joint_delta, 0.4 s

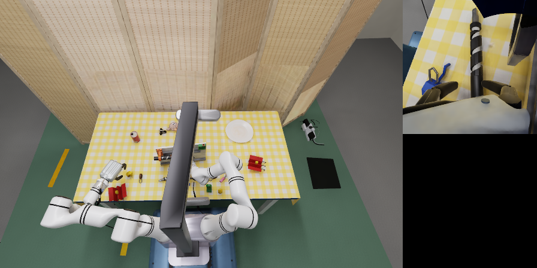R joints 86 -100 14 -84 16 46 -42, 375 53 39, -37 41 -84, 92 28 -27, 36, tips -7 71 134, -6 129 141, -14 89 85, -32 88 81, -51 93 79. L joints -16 -51 2 -93 101 73 1, 330 374 193, 19 -32 -93, 87 -38 31, 32, tips 13 68 134, 16 123 141, 20 86 84, 37 87 77, 56 94 73. Camera -163 -44 1365, 53 -3 -85, -5 -100 1

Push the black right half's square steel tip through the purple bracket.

R503497503505493499500506t500500500i500500500m500500500 L500500500500500500500505t500500500i500500500m500500500
